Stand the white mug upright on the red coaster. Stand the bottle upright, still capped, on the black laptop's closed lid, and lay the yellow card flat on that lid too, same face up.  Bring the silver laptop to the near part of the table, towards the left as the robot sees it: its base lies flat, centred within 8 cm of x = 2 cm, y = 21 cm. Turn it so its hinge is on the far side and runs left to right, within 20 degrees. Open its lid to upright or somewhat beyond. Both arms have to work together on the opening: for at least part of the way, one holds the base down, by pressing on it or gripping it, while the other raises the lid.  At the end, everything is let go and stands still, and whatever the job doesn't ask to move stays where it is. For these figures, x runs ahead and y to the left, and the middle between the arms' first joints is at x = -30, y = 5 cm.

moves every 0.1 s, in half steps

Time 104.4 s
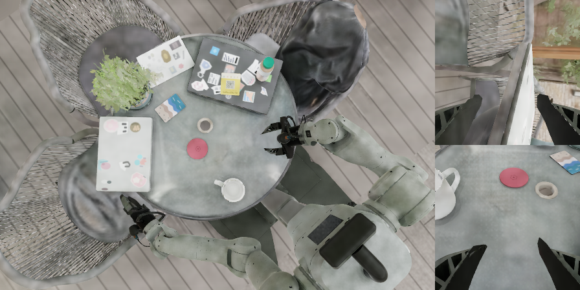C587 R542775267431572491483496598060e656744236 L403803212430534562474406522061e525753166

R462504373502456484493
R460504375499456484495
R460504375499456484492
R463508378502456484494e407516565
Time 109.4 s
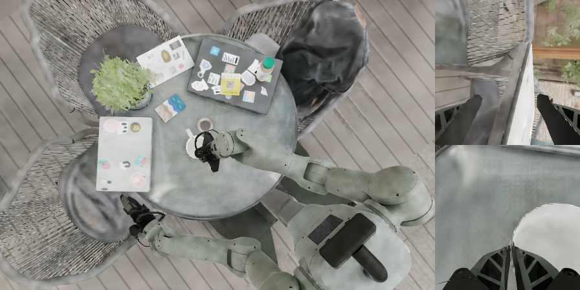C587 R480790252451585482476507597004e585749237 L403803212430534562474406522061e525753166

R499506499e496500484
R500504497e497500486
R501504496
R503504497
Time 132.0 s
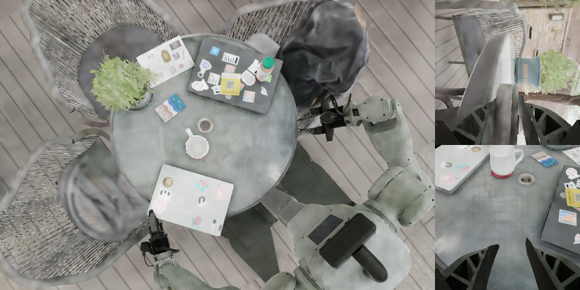C587 R572763282427567490486500599035e661740224 L432802198469514594497401514021e511740129

L525506474511488503487
L530504471514486503488
L543504467510484502488
L552504464504480499490
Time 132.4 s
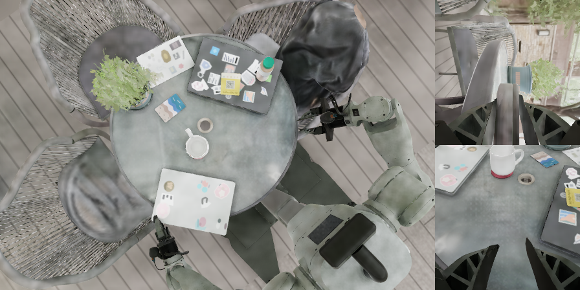C587 R572763282427567490486500599035e661740224 L437802191458507590499400507020e520742125

L557506459501480499490
L563506459501480499490
L564506466501480496490
L567504469501480496490
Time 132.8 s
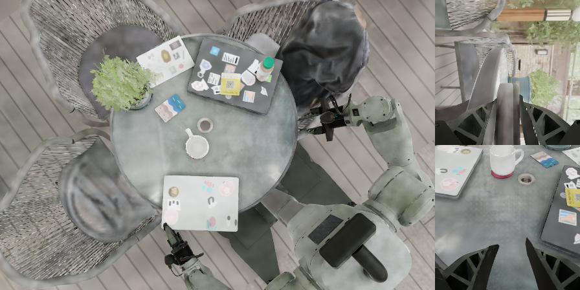C587 R572763282427567490486500599035e661740224 L445803185446507584497400506020e535742117

L567504472501480499490
L567504474501478499490
L568504482501480499490
L568502484501480499490
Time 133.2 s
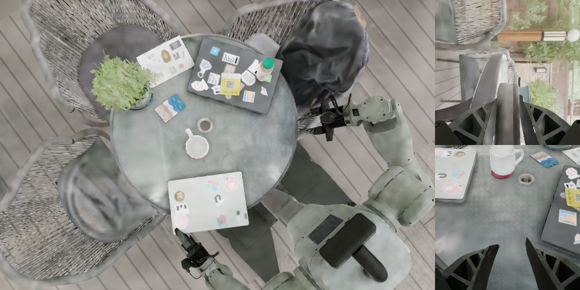C587 R572763282427567490486500599035e661740224 L458803179432506573497400506020e554739115

L568502487501480499490
L569502491503480497490
L571502499503480497490
L573502504501482499490
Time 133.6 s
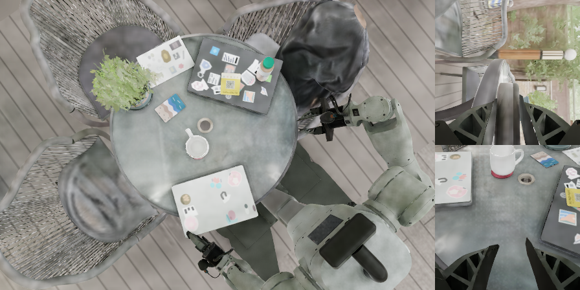C587 R572763282427567490486500599035e661740224 L470803176421507561496400505020e569737118

L573502510501482499490
L572502511501482499490e573488541
L572500517503482497490e570488547
L569500517503480500490
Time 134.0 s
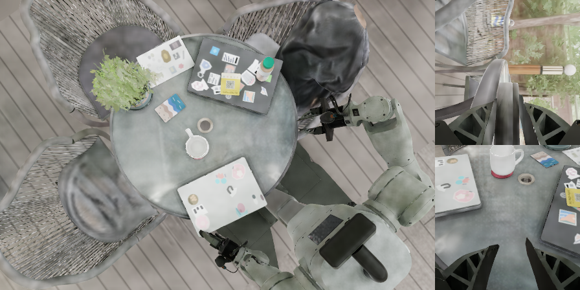C587 R572763282427567490486500599035e661740224 L483803177413507548495400505020e582734125

L558498520503484500490
L550500524504488499490
L531498518
L515498513
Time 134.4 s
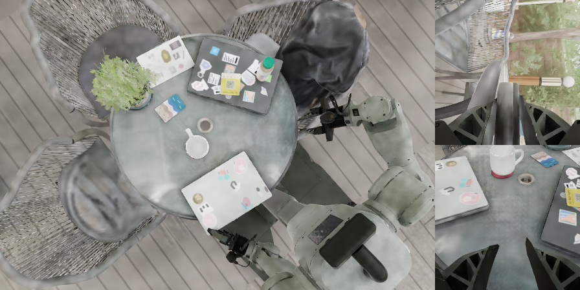C587 R572763282427567490486500599035e661740224 L490803178409507541494400503020e588733130

L507498510
L507498510
L507498510
L505498509
L503500506
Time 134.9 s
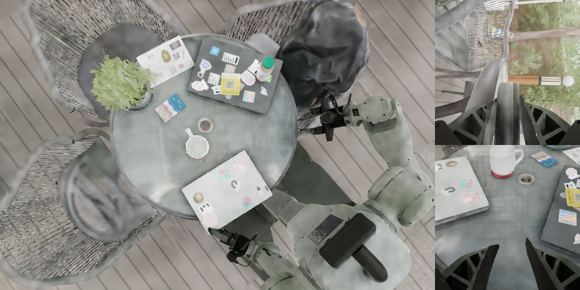C587 R572763282427567490486500599035e661740224 L490803179409507542494400503020e588732130

hold
hold
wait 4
L500500500499500499527
L500500500499500499527
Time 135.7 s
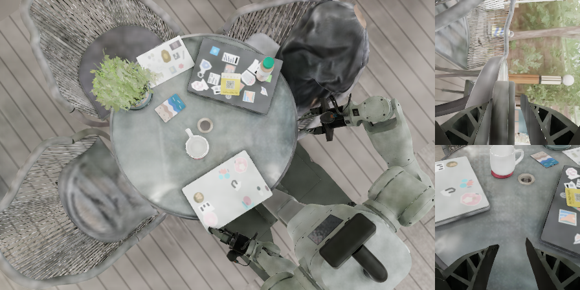C587 R572763282427567490486500599035e661740224 L491803180410506542494400503035e588732130

L500500497499500501519
L500504492
L497506491
L499502493
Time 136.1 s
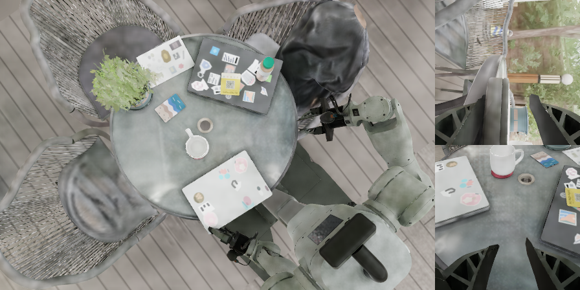C587 R572763282427567490486500599035e661741224 L491803180410506543495400503046e588732130

L499502496
R496508490499498501500 L513504490
R493514479499494504500 L526506484
R488532453497490506493e526476478 L549506476
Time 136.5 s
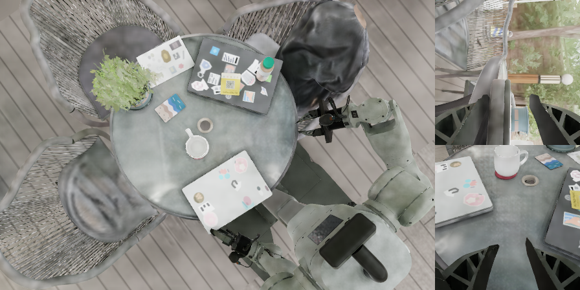C587 R572764280426566488484499599035e661741223 L493803178410506542495400503046e588732130

R484544435496486507493e537466475 L567506472497502500500
R485558412493480504489 L556508480481514510493
R479562403494478506492 L533504488468524519493e481492463
R477564401494478508489e519476479 L519498490464530523488e473492457
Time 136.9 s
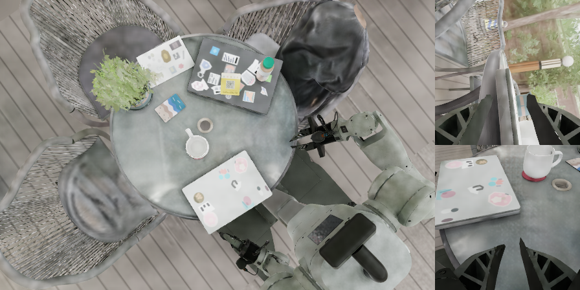C587 R568774264425562477471499596022e665736217 L502803174413505549504401516040e589729126

R477564401494478508492e520478492 L523498495461532523491
R481566396493478507490 L520498492461530523488
R478564399493478507493 L519496490463530525491
R479556409493480507494 L516496493463530525488
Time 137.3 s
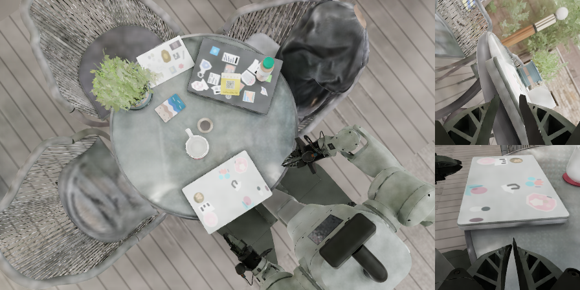C587 R562789242427556462454500589006e667734215 L507803173427507568530414541023e584725117

R479548423494484506500 L514498495463528525491
R484534446496490504495 L514498497463528525490
R488522464499492504500 L516498499461530523494
R493510484 L514496503463530525494
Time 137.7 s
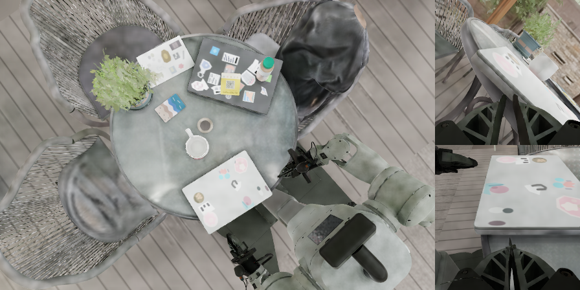C587 R560795232428553455447500585000e665735214 L510803174439514578551432553012e581722111

R496502496 L511498506463530525500e496474479
L511500509463530525500e500474483
L510498510463528525500
L512498516464526523493
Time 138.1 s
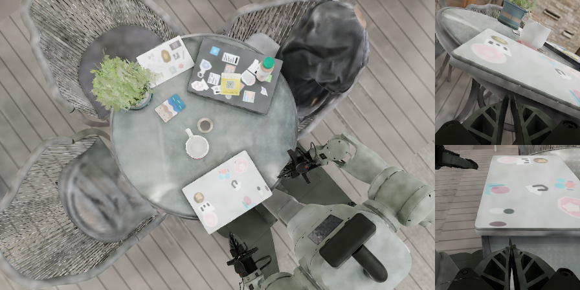C587 R559795232428553455447500585000e665735214 L512803176454529584575463554003e580716107

L515496519467526523493
L521498524470524521500
L525500529473522518500
L528500534474520516500
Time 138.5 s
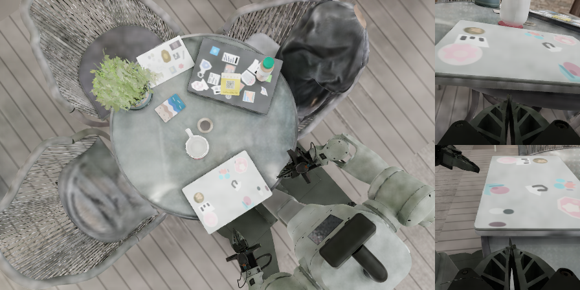C587 R559795232428553455447500585000e665735214 L516803180463541583587485547000e581712105

L529500536474520516500e532490519
L525498529481514512500e532494522
L512498519489508508500
L508500509494504503500
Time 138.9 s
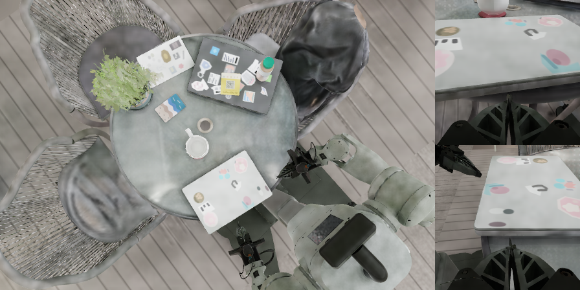C587 R559795232428553455447500585000e665735214 L520804186468550581593500537000e586710108

L504500504
hold
hold
hold
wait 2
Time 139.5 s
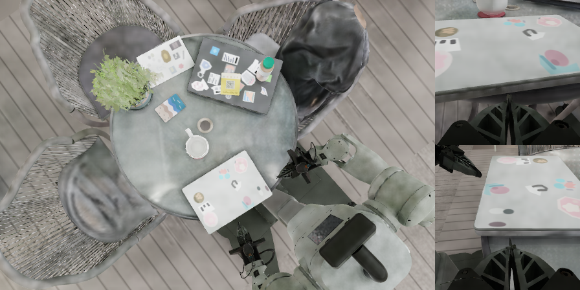C587 R559795232428553455447500585000e665735214 L521804186468550580593500537000e586710108

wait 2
L497500506
L494500514
L493498515
L493498513
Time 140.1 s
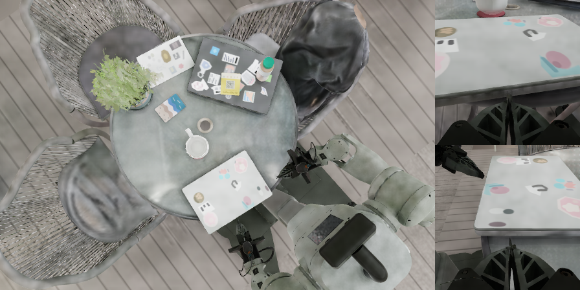C587 R559795232428553455447500585000e665735214 L520804188468550580593500537000e586711109

L496498507
L497498506e508506511
L497498506e510508513
L493498504
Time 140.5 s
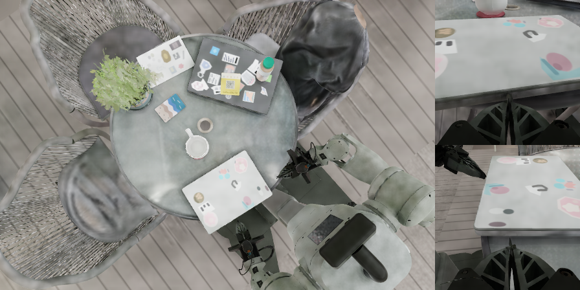C587 R559795232428553455447500585000e665735214 L520804189468550580593500537000e587712110

L496498504
L496498504
L496496504
L496492504
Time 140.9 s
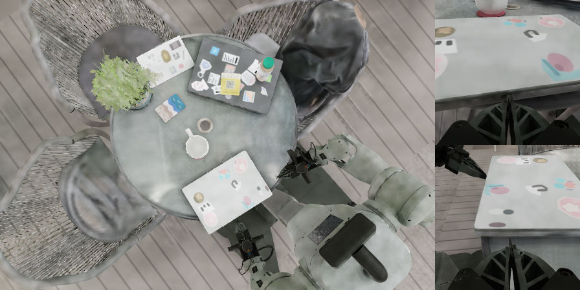C587 R559795232428553455447500585000e665735214 L519804189468551580593500537000e588713111

L496488504
L496484504e513500510
L494482506e514498512
L493480504
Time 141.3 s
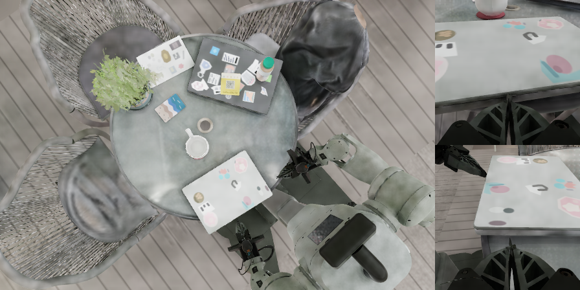C587 R559795232428553455447500585000e665735214 L519803190468551580593499537000e589712112

L493476507
L493472507
L491466508
L493462510e517490512
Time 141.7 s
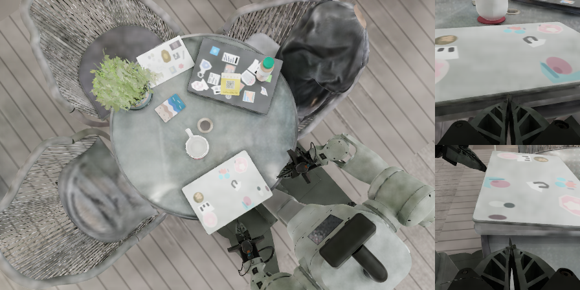C587 R559795232428553455447500585000e665735214 L519799190468551580593499537000e590710111

L493464510e521490516
L491466508
L493476507
L494486506
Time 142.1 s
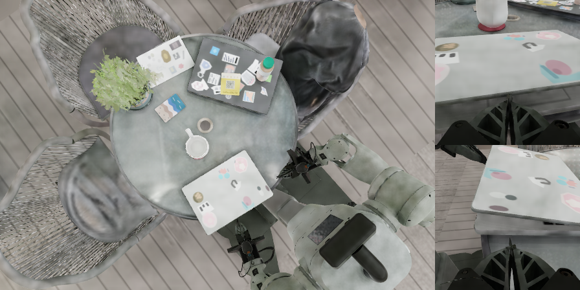C587 R559795232428553455447500585000e665735214 L519795191468551580593500537000e593708113

L496492504
L496492504
L497492503
L497494503
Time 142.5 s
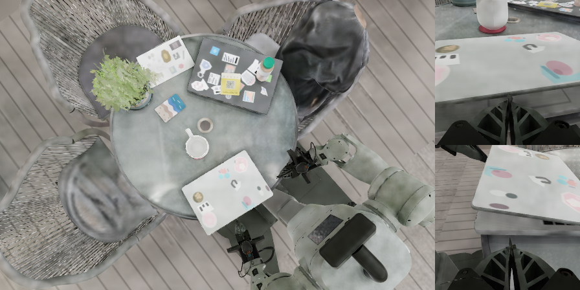C587 R559795232428553455447500585000e665735214 L518794191468550580593500537000e593708113

hold
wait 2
L504504493
L509510486
L509514486508500503500
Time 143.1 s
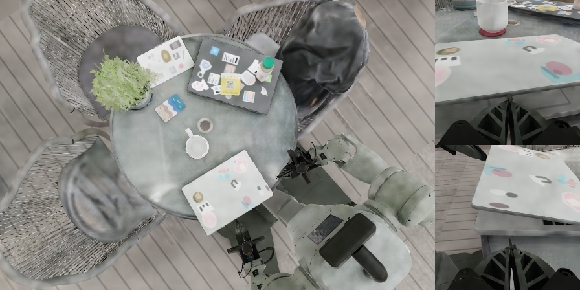C587 R559795232428553455447500585000e665735214 L518793191467549581593500537000e593708113

L507518487515500505500
L506524489517500506500e497534517
L504522490517502506500e495538518
L502522493518500505500
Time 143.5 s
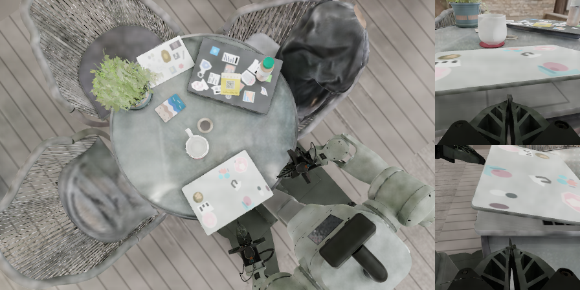C587 R559795232428553455447500585000e665735214 L519795190465533588593501537000e591714115

L502522493520500506500
L504522496520500506500
L504520499518500505500
L497518514510502502500
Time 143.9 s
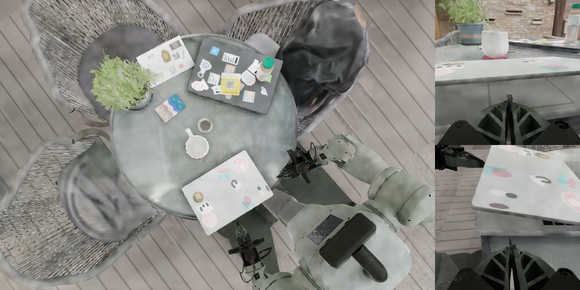C587 R559795232428553455447500585000e665735214 L518797190463517591593501537000e587721116

L490516527
L488500528
L488488525
R489506491 L494476517e517492509
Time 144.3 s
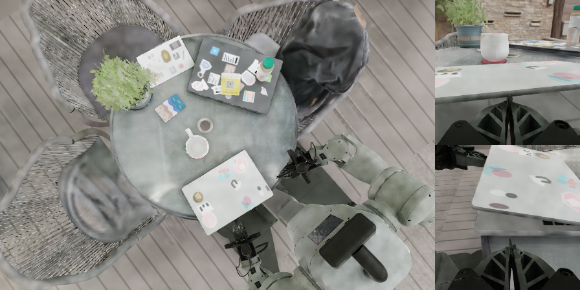C587 R559795232428553455447500585000e665736214 L515795195464517592593500536000e586723117

R476510484 L500468508e521484507
R461512474 L499460504
R452514471 L497454508
R454514472 L497462508
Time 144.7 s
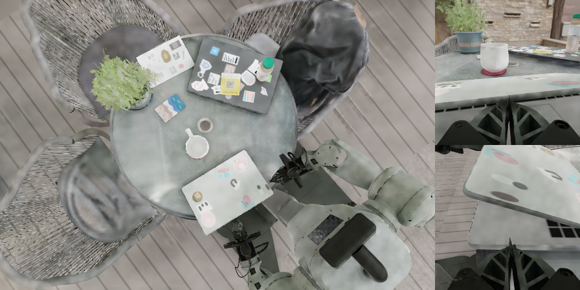C587 R551798227428553455447500585000e661739213 L514786198464517592593500536000e590720118

R459516475 L497472506
R476520484 L497480503
R490522493 L496482504500498500500
R500516500 L496486504
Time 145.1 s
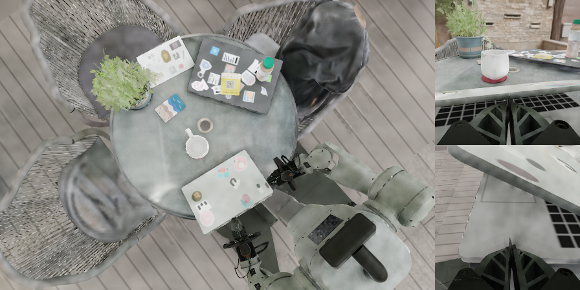C587 R547802224428553455447500585000e657742212 L513782199464517592593500536000e591718117

R500508500 L497486506
R500504500 L496486507500500500500
R500506500 L496484507
R500508500 L494482511503500500500
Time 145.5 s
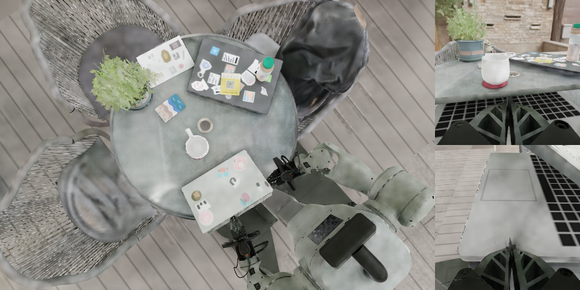C587 R547803224428553455447500585000e657742213 L512778201464516592593500536000e592717117

R500508500 L493478513
R500508500 L491478514
R501510501 L493476515503500500500
R501510501 L490474518
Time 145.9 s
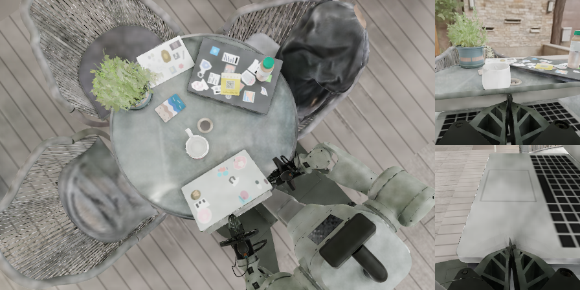C587 R547803224428552455446499584000e657742213 L510773203464514592593500536000e592716117

R503510500 L487470524503500500500e505504511
R503510500 L479460536504500501500e503512514
R503510500 L474454545506500503500
R504510501 L469452552506500503500
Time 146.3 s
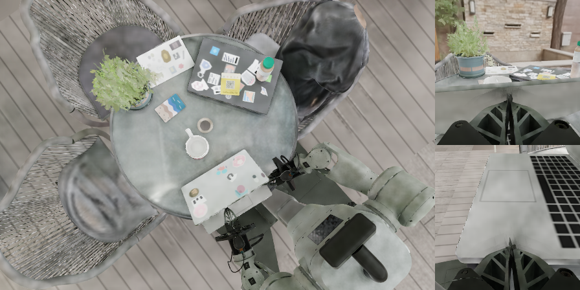C587 R547803224428552455446499584000e657742213 L505764211464511593593500536000e592720120

R504510501 L468456556506500503500
R504510501 L466462560506500503500
R504510501 L465466562506500503500
R504510501 L463474563
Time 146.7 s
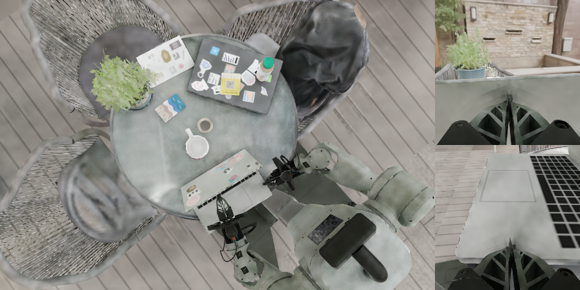C587 R547803224428552455446499584000e657742213 L498757223463508593593500537000e587728124

R504510501 L462478564
R504510501 L463484563
R504510501 L465488562
R504510501 L471496553
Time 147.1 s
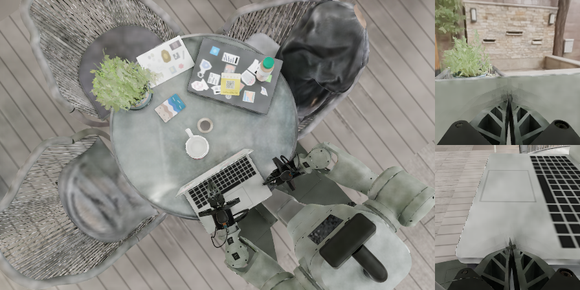C587 R547803224428552455446499584000e657742213 L491754235463507593593500537000e580738130

R504510501 L474500548
R504510501 L475508543
R504510501 L477510542
R504510501 L478512538
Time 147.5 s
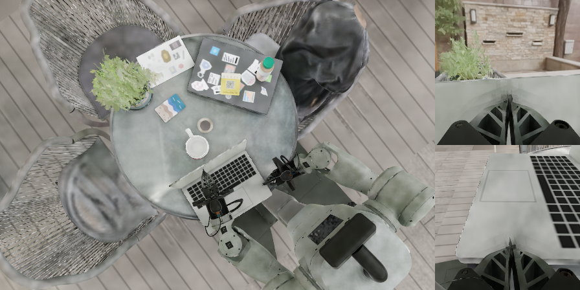C587 R547803224428552455446499584000e657742213 L486754243463506593593501537000e574744135

R504510501 L482512534
R504510501 L491510520
R504510501 L498508507
R504510501 L501512501
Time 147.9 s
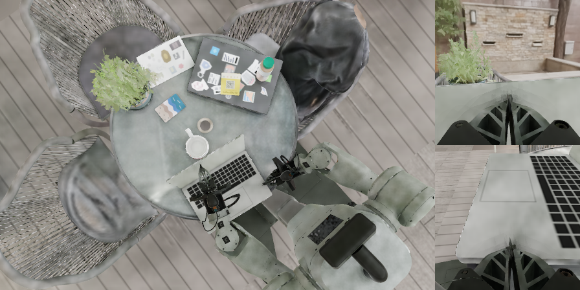C587 R547803224428552455446499584000e657742213 L484754247463506593593501537000e571747138

R504510501 L501512501
R504510501 L500508500
R504510501 L500504500
R504510501
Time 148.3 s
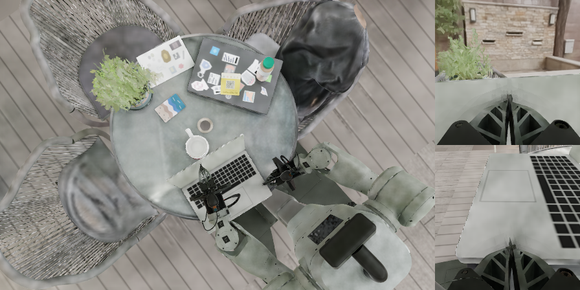C587 R547803224428552455446499584000e657742213 L484755247464507593593501537000e571747137

R504510501
R504510501
R504510501
R504510501
R504510501
R504510501
R511498506 L503502486
R518488510 L508504473
R528470518500502497514 L509508449
R532458522499502499505 L510510432
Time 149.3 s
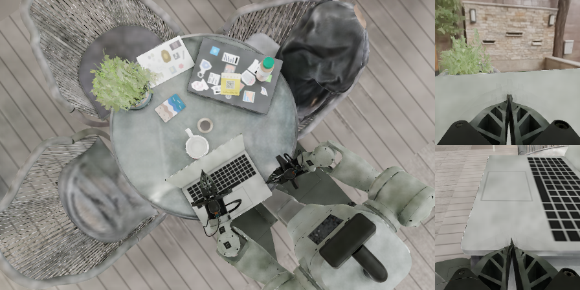C587 R550799227428553455448500585005e660740213 L485756240464506593593500536000e574744134

R536454543501506499511 L497514419494498497514
R538456563501512496509 L485514418492498497513
R541454577501516496524 L472510413489500497526
R544452583503518497517 L465510409489500497518
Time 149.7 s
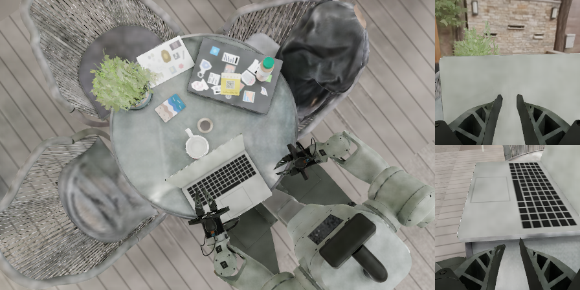C587 R557790240425554463456501590026e664736214 L482758223464512592593499537024e575739125

R545454584504518496525 L461508407487498498526
R545454584503516494517 L461512407489498497518
R544452586501516496525 L462512409489498497525
R542452587501518496518 L461512407487498496518e485488476
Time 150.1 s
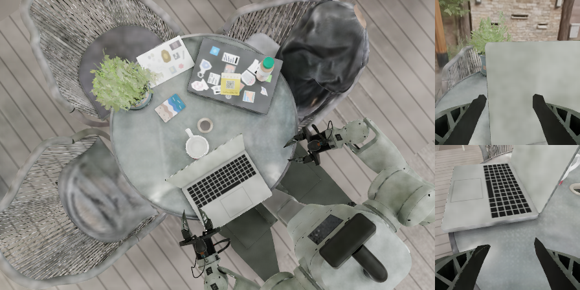C587 R566780258422556473468501595057e668733215 L474760205463520591593499538056e572736118

R539456579503516494523e522482523 L464510413489500497524e485490478
R537458573504514496515e524478527 L462508417490498498516
R529472553503510497513 L473506437492498500514
R519482534501506499506 L484504457493500498507
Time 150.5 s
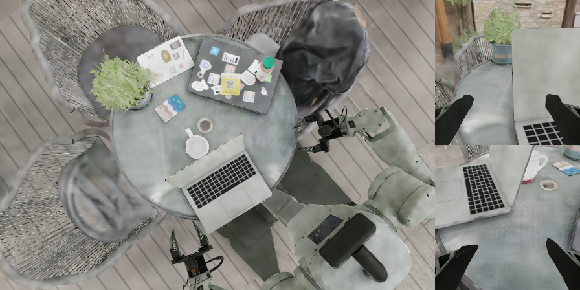C587 R572773271421558481477500597079e671731219 L468762191463527589592500539080e569734114

R510492516 L492500480
R503496506e507492507 L496498493
Re507492504
hold
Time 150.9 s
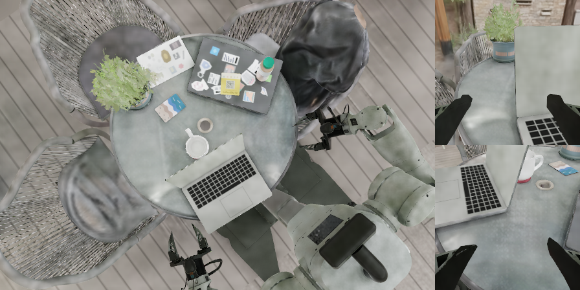C587 R573772272421559482477500597081e671730220 L467762189463528589592500538081e568733113

hold
hold
hold
hold
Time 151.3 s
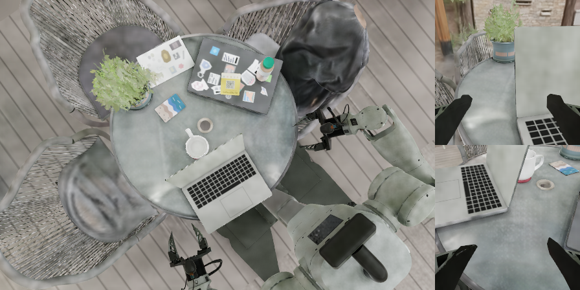C587 R573772272421559482477500597081e671730220 L467762189463528589592500538081e568733113

hold
hold
hold
hold
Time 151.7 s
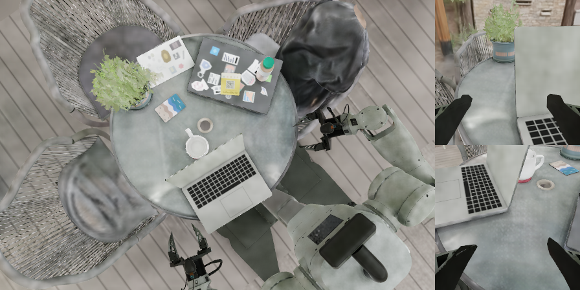C587 R573772272421559481477500597081e672730220 L467762189463528589592500538081e568733113

hold
hold
hold
hold
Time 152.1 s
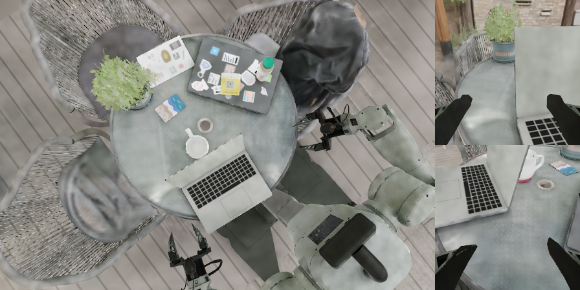C587 R573772272421559481477500597081e672730220 L467762189463528589592500538081e568733113

done
